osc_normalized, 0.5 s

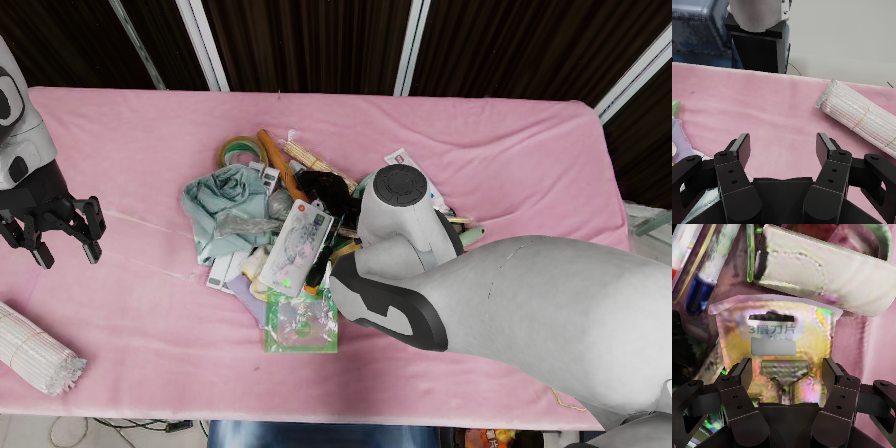R 499 -62 35, -2 0 -100, -87 -50 2, 63. L 407 409 233, -56 -12 -82, -20 98 0, 59. Camera 252 5 859, 36 2 -93, 8 -100 1

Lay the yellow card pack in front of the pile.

[-0.004, -0.004, 0.036, 0.000, 0.000, 0.000, 1.00, 0.000, 0.000, 0.000, 0.000, 0.000, 0.000, -0.40]
